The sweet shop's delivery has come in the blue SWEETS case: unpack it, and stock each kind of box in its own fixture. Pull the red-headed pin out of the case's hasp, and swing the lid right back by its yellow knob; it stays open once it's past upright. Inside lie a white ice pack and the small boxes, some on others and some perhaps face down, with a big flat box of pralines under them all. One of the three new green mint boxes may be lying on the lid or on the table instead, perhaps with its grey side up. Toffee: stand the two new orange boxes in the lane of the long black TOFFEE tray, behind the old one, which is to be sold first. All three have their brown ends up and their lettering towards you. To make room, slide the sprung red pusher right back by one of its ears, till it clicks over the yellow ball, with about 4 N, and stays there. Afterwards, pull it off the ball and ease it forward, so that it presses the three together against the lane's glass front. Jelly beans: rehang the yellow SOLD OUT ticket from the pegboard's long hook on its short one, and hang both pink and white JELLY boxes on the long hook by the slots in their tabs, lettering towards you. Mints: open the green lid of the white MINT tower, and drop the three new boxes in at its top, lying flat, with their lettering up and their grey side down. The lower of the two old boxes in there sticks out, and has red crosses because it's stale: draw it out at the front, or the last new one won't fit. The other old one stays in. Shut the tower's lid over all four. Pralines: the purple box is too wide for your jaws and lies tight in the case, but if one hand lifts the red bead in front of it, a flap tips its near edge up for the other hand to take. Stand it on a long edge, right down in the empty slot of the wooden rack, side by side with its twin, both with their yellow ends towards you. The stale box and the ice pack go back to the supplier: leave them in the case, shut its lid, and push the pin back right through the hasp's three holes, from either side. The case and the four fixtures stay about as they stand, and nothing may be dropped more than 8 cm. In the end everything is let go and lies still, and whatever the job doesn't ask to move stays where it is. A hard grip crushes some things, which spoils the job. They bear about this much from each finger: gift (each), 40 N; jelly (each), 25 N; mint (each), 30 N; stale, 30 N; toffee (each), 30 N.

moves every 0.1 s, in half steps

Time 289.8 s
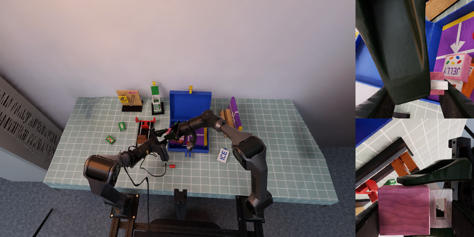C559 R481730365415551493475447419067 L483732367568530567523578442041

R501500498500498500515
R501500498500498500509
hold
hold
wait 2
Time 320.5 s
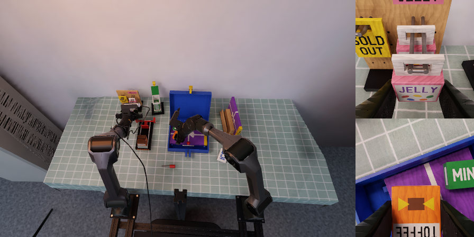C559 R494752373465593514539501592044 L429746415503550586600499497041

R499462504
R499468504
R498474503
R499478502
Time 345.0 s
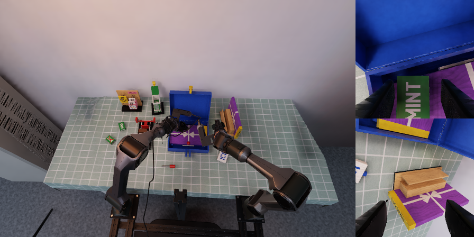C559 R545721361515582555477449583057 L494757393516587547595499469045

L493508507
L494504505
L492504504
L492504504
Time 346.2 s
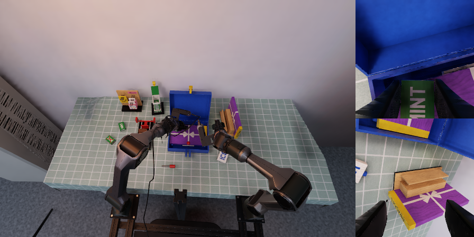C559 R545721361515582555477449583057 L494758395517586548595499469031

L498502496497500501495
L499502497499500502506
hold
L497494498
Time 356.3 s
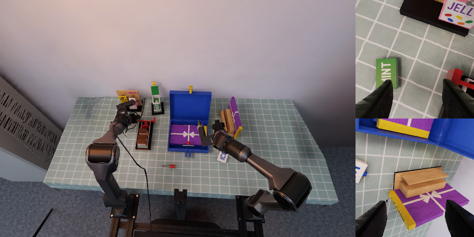C559 R545721361515582555477449583057 L424747396484587547595500533047

L466510472
L469510474500496500500
L476510479
L481508482
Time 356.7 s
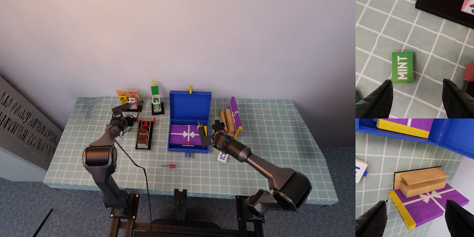C559 R545721361515582555477449583057 L419748392483587547594500534047

L484506484501498498500
L486504485
L486504485
L486504485500498500500
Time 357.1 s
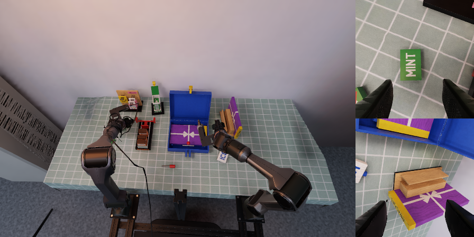C559 R545721361515582555477449583057 L416748389483587547594500535047

L489504488
L493504493
L496504495
L498504496
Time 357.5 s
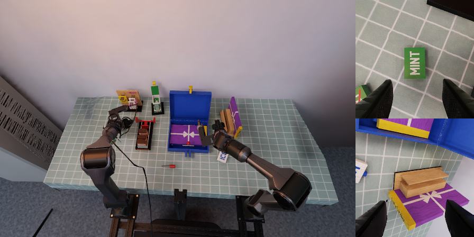C559 R545721361515582555477449583057 L415749389483587546594500535047

L498504496
L498502496
hold
hold
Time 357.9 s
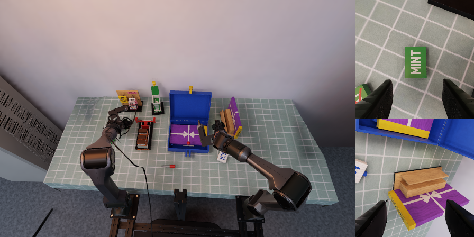C559 R545721361515582555477449583057 L415749388483587547593500536047

hold
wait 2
L498508506
L497514512501498498500
L490532525
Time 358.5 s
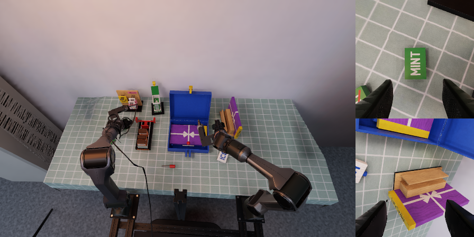C559 R545721361515582555477449583057 L415749389483586547593499536047

L485548533
L483556539
L483558542502498501500
L488550535
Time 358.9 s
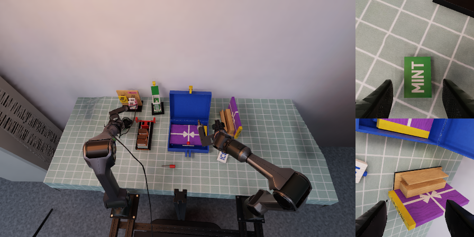C559 R545721361515582555477449583057 L412759394483587547593499537047

L491542528
L495528518
L497518512
L499510509
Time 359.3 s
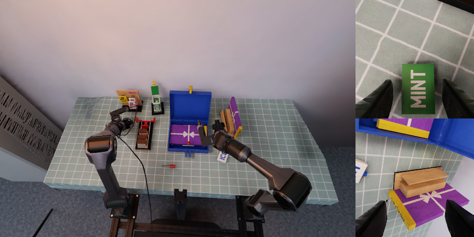C559 R545721361515582555477449583057 L411763396482586547593499537047

L497506508
L498504506
L498502506
L498504506500498500495
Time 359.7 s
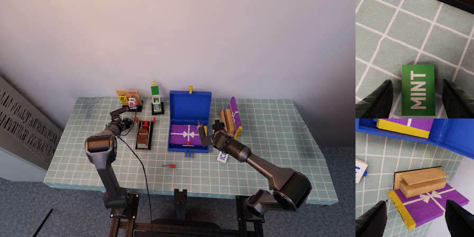C559 R545721361515582555477449583057 L411763396482586547593499537047

L498502506500498500495
L499502504498498499492
L500502500498500499492
L501502498497500501492
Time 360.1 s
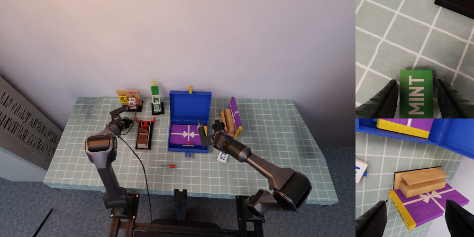C559 R545721361515582555477449583057 L411763397482586548593498537038

L499504497497500501492
L499502497498498499492
L499502497500498500494
L499502497500500500495
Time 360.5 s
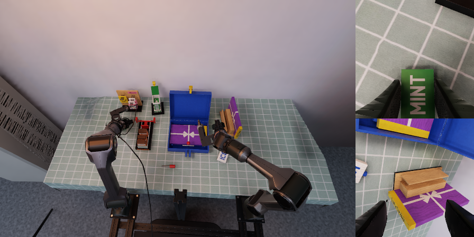C559 R545721361515582555477449583057 L411763397482586547593498538031

L499502497500500500495
L499502497499502502495
L501502498499500502506
hold
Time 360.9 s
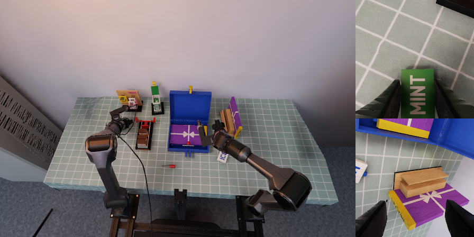C559 R545721361515582555477449583057 L411763397482586547593499538031

L499494497
L499486497
L499460497
L501434498
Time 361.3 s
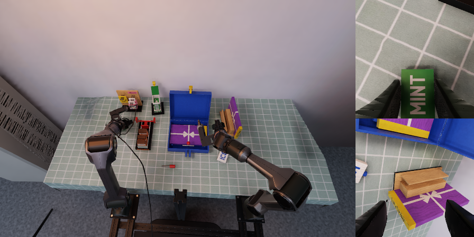C559 R545721361515582555477449583057 L411762396481587545593500538031

L501426503
L502430508
L502454508
L501472506
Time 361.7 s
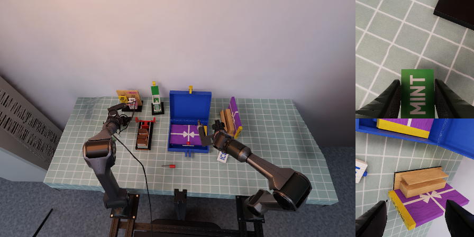C559 R545721361515582555477449583057 L411754396481587545593500537031

L500482507
L500484507
L502484508
L500484510
L500486507
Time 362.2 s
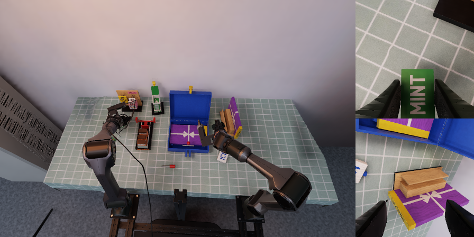C559 R545721361515582555477449583057 L411753396481587546593500538031

L501490506
L501496503
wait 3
L512494501500502500500
L524488504500504500500
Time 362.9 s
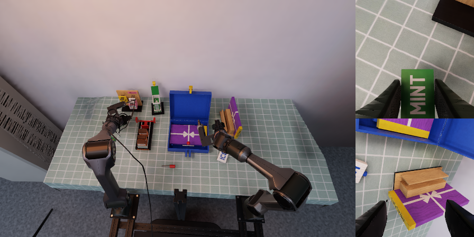C559 R545721361515582555477449583057 L411751397481586547593500538031

L549472507500508500500
L573458511500514500500
L596444520501518498500
L607438528501522498500
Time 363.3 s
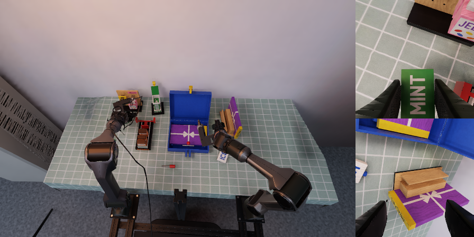C559 R545721361515582555477449583057 L422744399485586548595499531031

L601444533498520499500
L590454535497518501500
L577466536497516501500
L572480540497514501500
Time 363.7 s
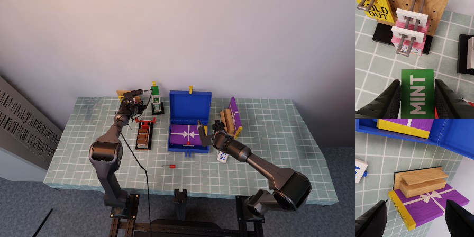C559 R545721361515582555477449583057 L436735407490585551598498522031

L570488543494512501500
L569490548494512501500
L570492550496510502500
L570494553497508501500
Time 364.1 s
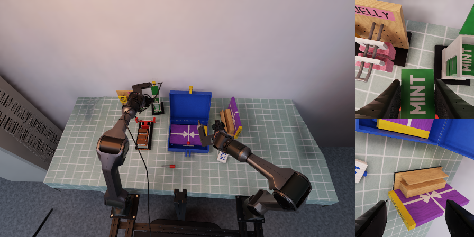C559 R545721361515582555477449583057 L447731415493586551599499516031

L569496552497508501500
L548500533497504501500
L542506527496504499500
L538510526
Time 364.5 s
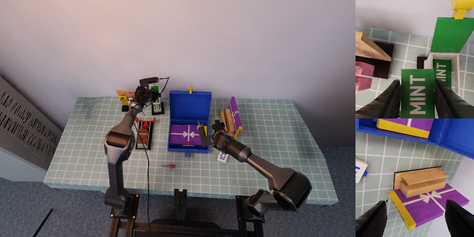C559 R545721361515582555477449583057 L454730422494586551599499513031

L540510527
L537510523496504502500
L529510515
L522514510
